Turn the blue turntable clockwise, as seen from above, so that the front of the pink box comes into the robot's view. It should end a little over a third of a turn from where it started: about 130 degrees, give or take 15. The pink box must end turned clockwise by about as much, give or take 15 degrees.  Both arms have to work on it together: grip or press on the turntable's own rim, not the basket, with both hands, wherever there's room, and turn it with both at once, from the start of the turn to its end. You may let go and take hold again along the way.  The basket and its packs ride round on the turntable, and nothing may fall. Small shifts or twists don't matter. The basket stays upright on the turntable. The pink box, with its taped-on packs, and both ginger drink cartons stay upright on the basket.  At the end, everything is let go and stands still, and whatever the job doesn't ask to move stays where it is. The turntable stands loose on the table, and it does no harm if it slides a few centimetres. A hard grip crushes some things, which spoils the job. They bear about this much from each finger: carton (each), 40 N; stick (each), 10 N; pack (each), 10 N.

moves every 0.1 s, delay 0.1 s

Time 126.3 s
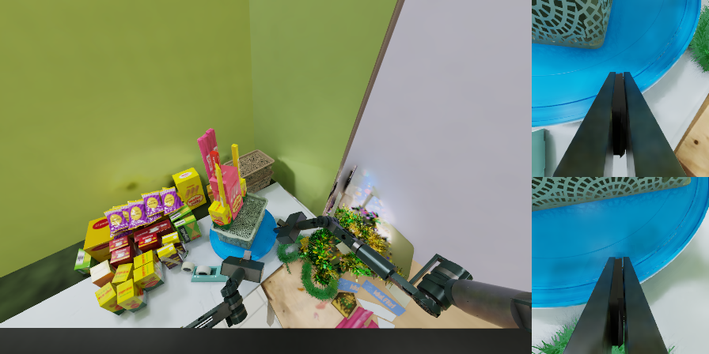C541 R518704379443575533550500587000e608631287 L489704344513575565598500481000e416648239 E500539

Le496500504
hold
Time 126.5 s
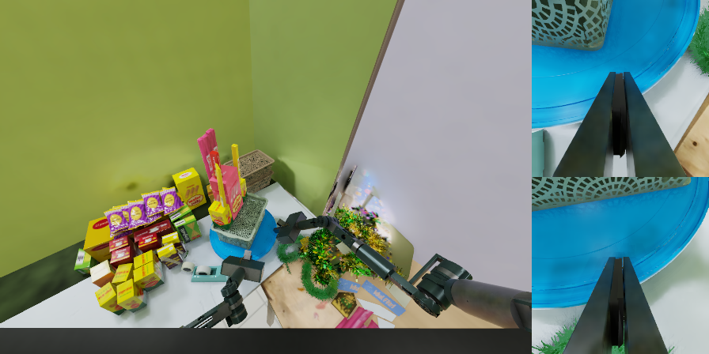C541 R518704379443575533550500587000e608631287 L489704345513574566598499481000e415648240 E500539

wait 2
R498500503 L498501502
R497502506 L497501506
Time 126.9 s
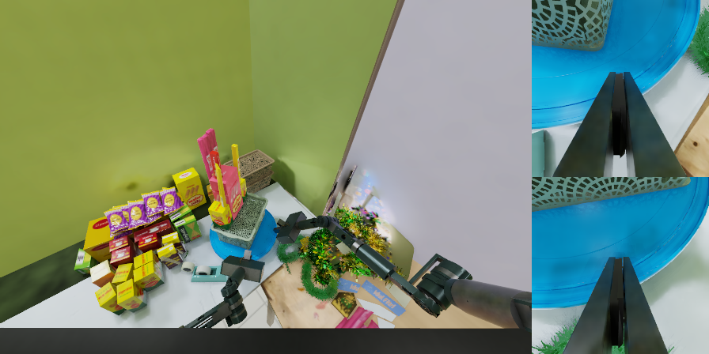C541 R518704380442575533550500587000e608631287 L489704345513574566598499481000e415648240 E500539

R496505505 L497504505
R497508503 L498506504
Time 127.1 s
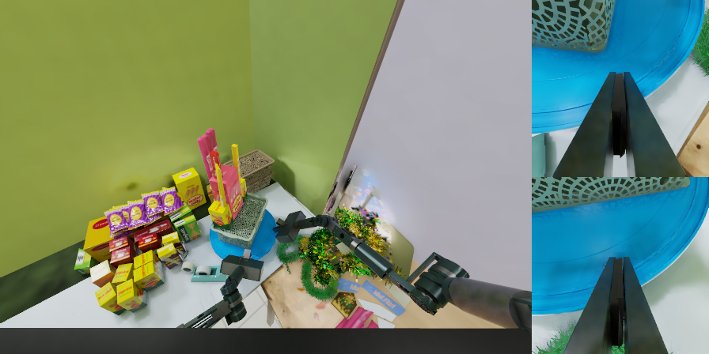C541 R517704381442575533550500587000e606630288 L489704346513574566598499481000e415648241 E500539

R499507501 L499506502
R499505500 L500505501
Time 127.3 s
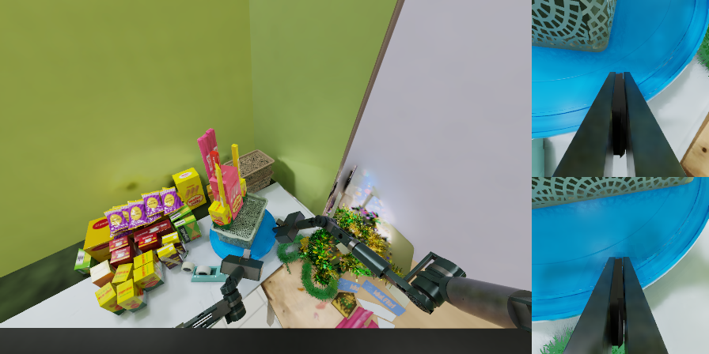C541 R517706381442575533550500587000e605630288 L488705346513574566598500481000e415648242 E500539

R499504500 L500505500
R500504500 L499504500
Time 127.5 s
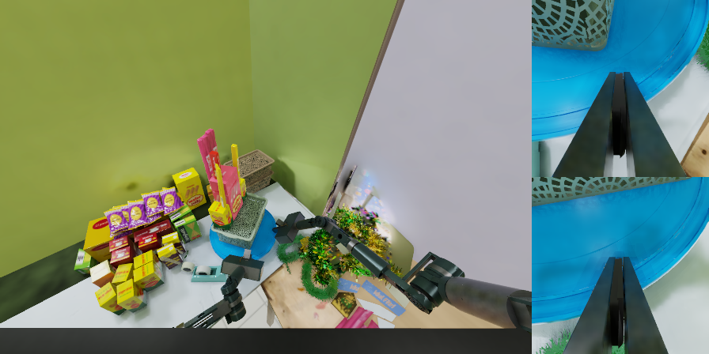C541 R517707382442575533550500587000e604630288 L489706347514574566598499480000e415648242 E500539

R500503499 L497503500e494500505
R500501497 L496502499e492500504
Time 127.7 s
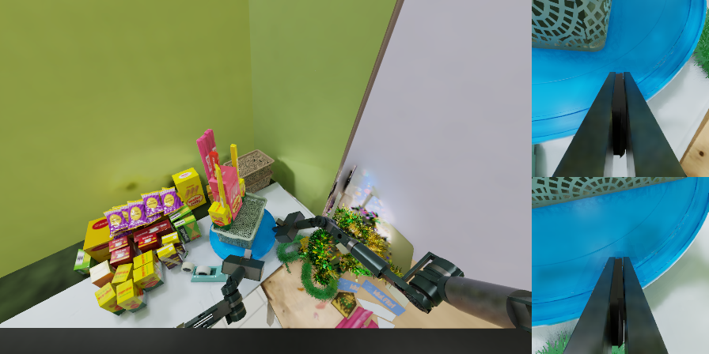C541 R516707383442574534551500586000e603630288 L490706347514574566598499480000e415648242 E500539

R499500493500501500500 L492501499500502501500
R499501491500502500500 L490501498
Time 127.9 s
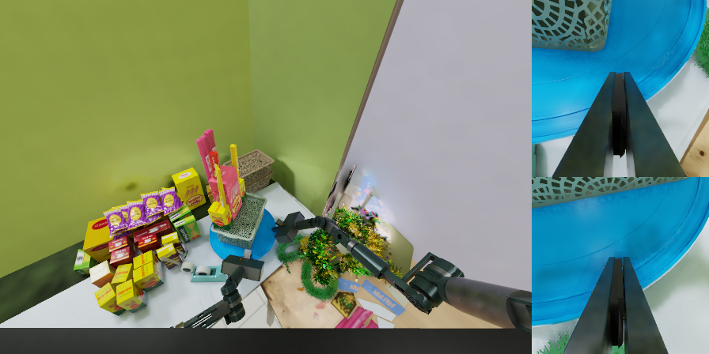C541 R516707382442574534551500586000e604630288 L489706347515574566598498480000e413648243 E500539

R498501488500503500500 L487502498500502501500
R497500486500504500500 L485502498500503500500
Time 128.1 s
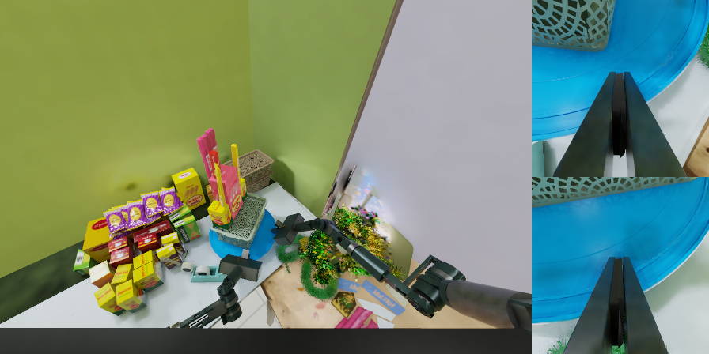C541 R515707379443574535552500585000e605632286 L487706347515573566598499478000e410648243 E500539

R496501486500503500500 L484501498500503500500
R497501488500502500500 L487501498500503501500
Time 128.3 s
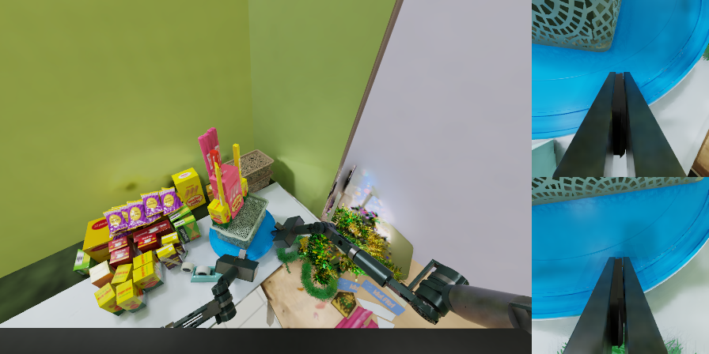C541 R515707377444574537554500584000e606633284 L484706347517573566597499476000e407648243 E500539

R497501488500503500500 L487501499500503501500e492500492
R496501487500504500500 L485501500500503500500e491500491
